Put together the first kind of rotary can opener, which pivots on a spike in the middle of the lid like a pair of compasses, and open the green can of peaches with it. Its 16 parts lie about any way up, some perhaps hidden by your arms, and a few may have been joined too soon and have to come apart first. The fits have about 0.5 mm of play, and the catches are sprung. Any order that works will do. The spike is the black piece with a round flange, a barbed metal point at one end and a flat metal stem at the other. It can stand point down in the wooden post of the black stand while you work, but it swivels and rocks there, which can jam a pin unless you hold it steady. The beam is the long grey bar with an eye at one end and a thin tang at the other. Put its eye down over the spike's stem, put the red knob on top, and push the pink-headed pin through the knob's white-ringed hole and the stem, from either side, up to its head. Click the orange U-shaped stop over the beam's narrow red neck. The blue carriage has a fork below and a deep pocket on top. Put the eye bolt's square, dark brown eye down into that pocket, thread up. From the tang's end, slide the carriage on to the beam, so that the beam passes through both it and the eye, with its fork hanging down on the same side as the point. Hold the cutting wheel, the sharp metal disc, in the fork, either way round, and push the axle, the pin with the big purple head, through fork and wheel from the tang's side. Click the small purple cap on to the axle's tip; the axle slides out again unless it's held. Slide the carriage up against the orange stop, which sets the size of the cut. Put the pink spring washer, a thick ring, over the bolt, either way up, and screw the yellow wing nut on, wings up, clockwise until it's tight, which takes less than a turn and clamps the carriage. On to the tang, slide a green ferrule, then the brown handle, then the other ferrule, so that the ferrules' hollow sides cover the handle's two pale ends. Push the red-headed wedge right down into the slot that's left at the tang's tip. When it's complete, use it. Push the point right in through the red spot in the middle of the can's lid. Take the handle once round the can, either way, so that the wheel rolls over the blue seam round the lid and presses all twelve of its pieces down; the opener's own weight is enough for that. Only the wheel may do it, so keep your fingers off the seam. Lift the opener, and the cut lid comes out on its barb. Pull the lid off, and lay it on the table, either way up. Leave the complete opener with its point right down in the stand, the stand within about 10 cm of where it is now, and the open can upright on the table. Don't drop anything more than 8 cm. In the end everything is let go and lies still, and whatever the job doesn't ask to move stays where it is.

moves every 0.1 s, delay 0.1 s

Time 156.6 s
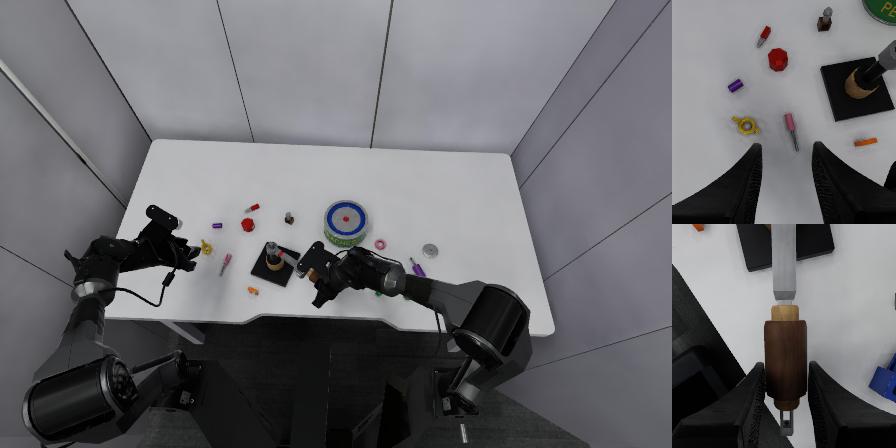C560 R496709328479596521561496579026 L426693342530583547584501446032

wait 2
R502500498
R505500497
R506500496
R508500495
R509500495
R508500495
R508500495
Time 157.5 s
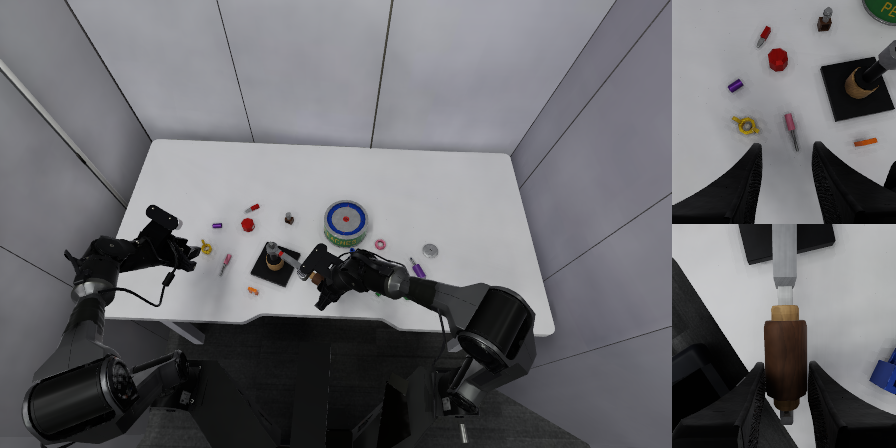C560 R498710326479596521561496579026 L426693342530583547584501446032

R508500494
R508500495
R508500495
R509500495
R508500495
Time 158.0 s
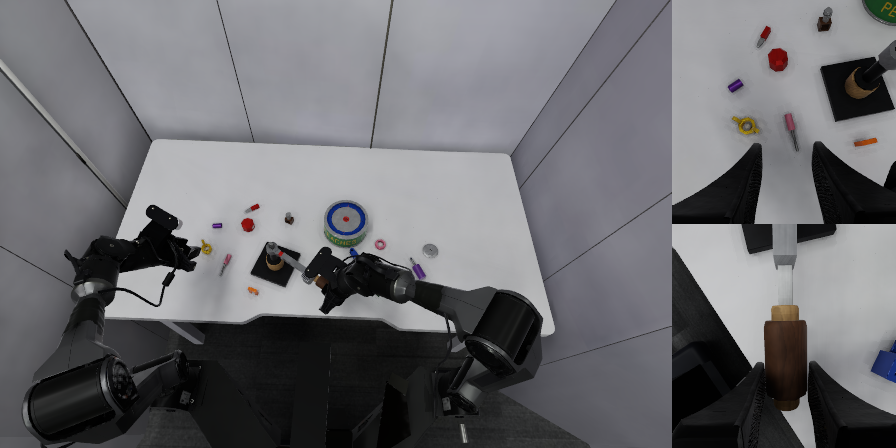C560 R500710325479596521562496579026 L426693342530583547584501446032

R508500495
R509500495
R508499496
R508499496
R509499495
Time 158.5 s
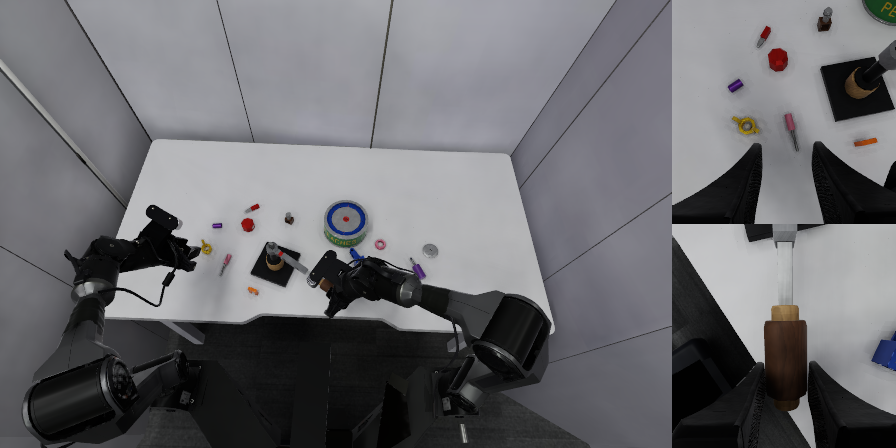C560 R502710323479596521562496579026 L426693342530583547584501446032

R508500496
R508500496
R508499496
R508499496
R508499496
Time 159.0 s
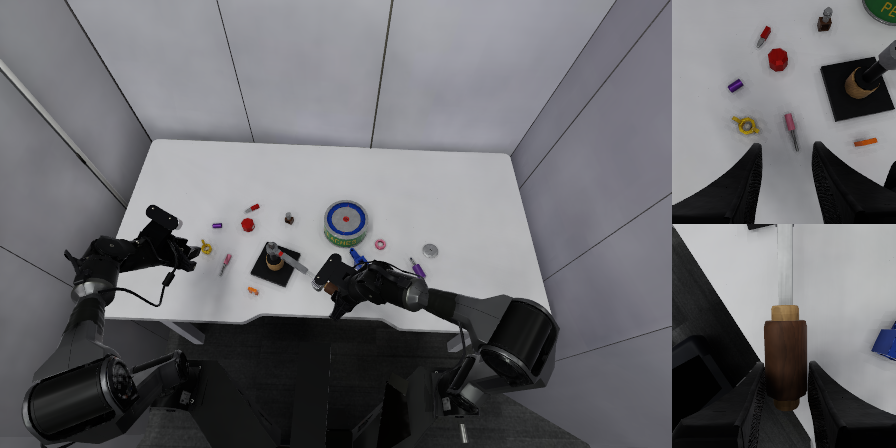C560 R505710321479596521561496579026 L426693342530583547584501446032

R508499496
R508499496
R508499496
R508499496
R507499497
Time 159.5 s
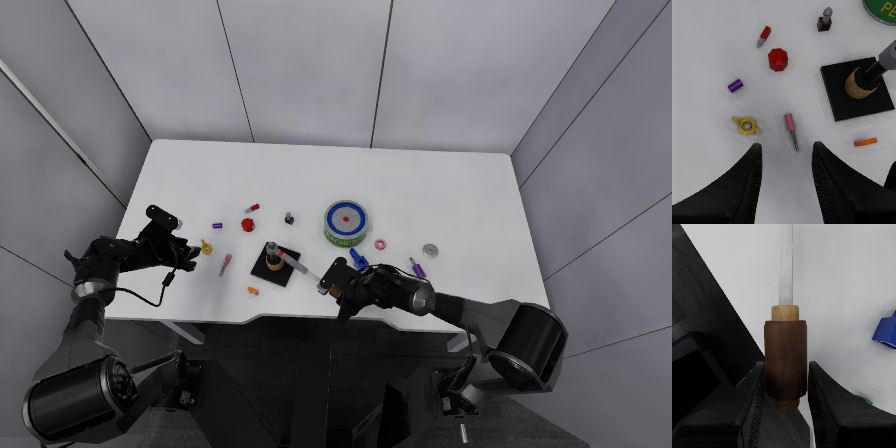C560 R508711319480596521561496579026 L426693342530583547584501446032

R507499497
R507499496
R506499497
R507499497
R507498496
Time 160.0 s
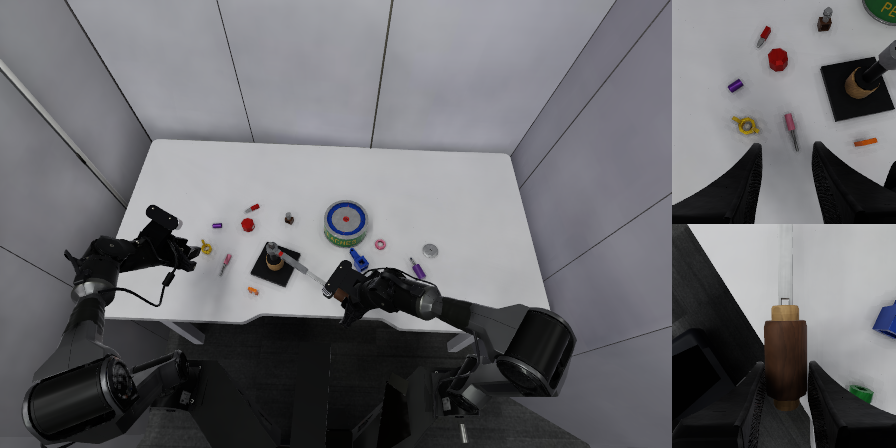C560 R511711317480596521561496579026 L426693342530583547584501446032

R507498496
R507499496
R507499497
R506498497
R506498497
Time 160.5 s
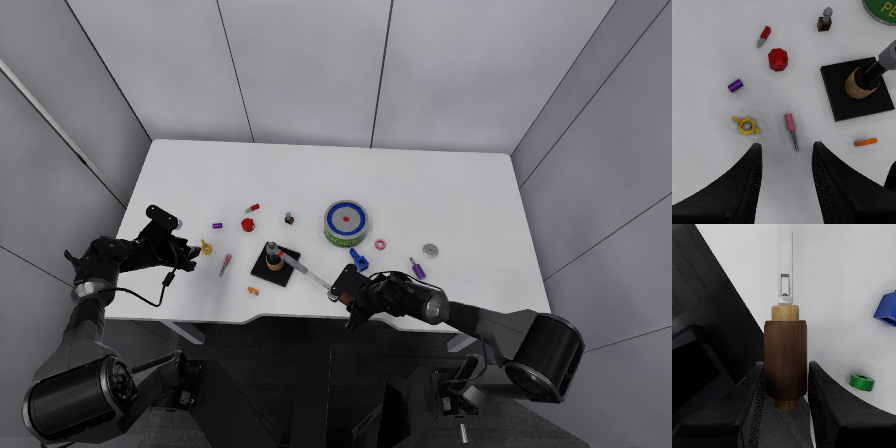C560 R514711315480596520561496579026 L426693342530583547584501446032

R506497497
R506498498
R503498499
R501497500
R499497501
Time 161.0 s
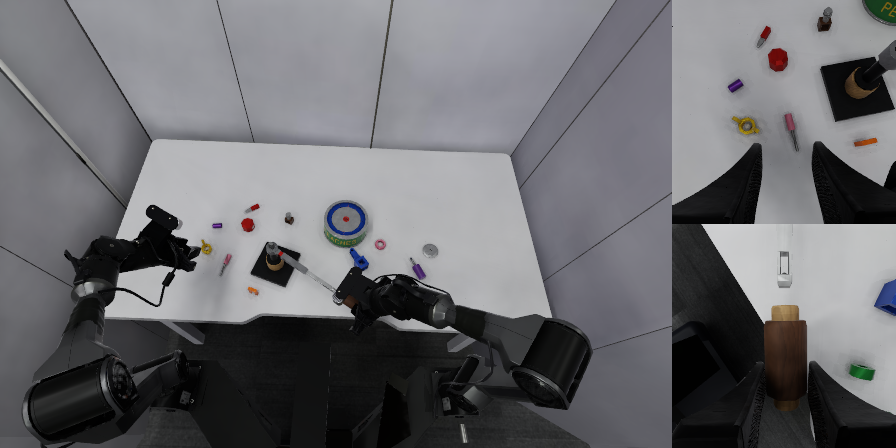C560 R516712314480596520561496579026 L426693342530583547584501446032

R499497501
R499497501
R499497501
R499497501
R499497501
R499497501
R499498501
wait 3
